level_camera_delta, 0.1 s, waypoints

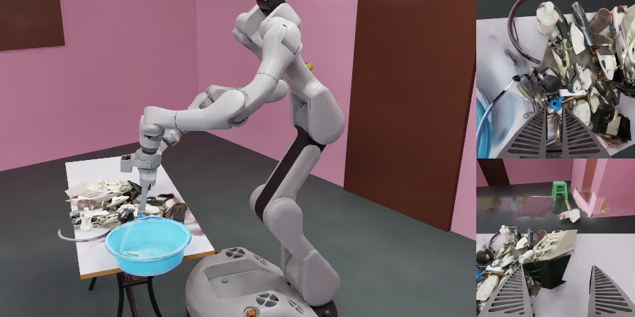R -390 729 2018, -74 62 -27, -34 0 94, 119. L -354 815 1729, -18 97 19, -10 -21 97, 26. Base. Camera 903, 0 34 94, 100 0 0

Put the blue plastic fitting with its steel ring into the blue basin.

R499500500499500500499 L496521503500501500501 B500500500
